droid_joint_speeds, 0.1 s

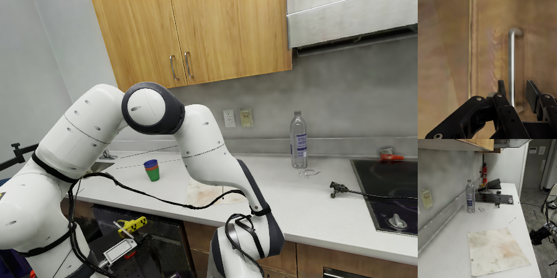R joints -15 52 -16 -123 96 110 -66, 471 -77 -103, 48 71 -52, 50 27 82, 30. Camera 125 -570 542, 50 81 -31, 81 -57 -17

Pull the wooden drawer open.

[-0.01, -0.01, 0.00, -0.01, -0.01, 0.01, -0.01, 0.66]
